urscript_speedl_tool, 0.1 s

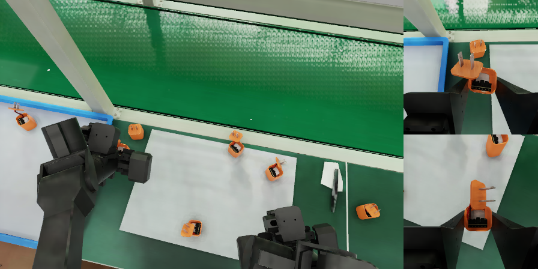R 159 622 30, -5 92 38, 99 -1 14, 30. L -193 606 212, 11 82 56, 98 0 -19, 31. Camera 681, 0 92 39, 100 0 0

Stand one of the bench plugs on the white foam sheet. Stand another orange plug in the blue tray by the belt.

speedl(in_tool([0.019, -0.174, 0.027, 0.26, 0.05, -0.63]), a=5) # right
rq_move(200) # right
speedl(in_tool([0.053, -0.270, 0.035, 0.51, -0.01, -0.71]), a=5) # left
rq_move(255) # left
